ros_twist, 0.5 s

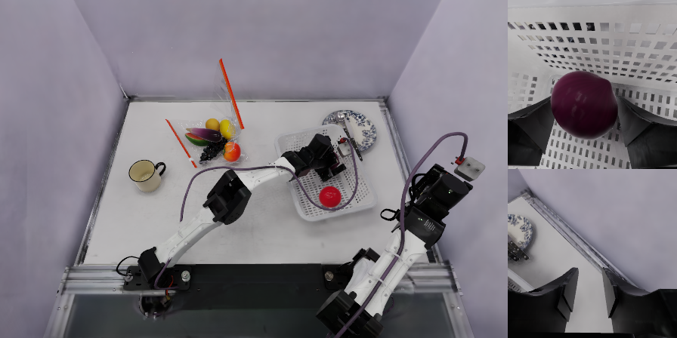R 189 -492 246, 66 -66 -35, -71 -71 0, 34. L 408 -273 31, 43 -73 -53, -90 -39 -20, 84. Camera -170 2 944, 52 1 -86, 0 -100 -1

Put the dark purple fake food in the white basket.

right_twist: {linear: {x: 0.000, y: 0.000, z: 0.000}, angular: {x: 0.00, y: 0.00, z: 0.00}}
right_gripper: {position: 0.034}
left_twist: {linear: {x: -0.036, y: 0.077, z: 0.128}, angular: {x: -0.01, y: 0.05, z: 0.13}}
left_gripper: {position: 0.084}
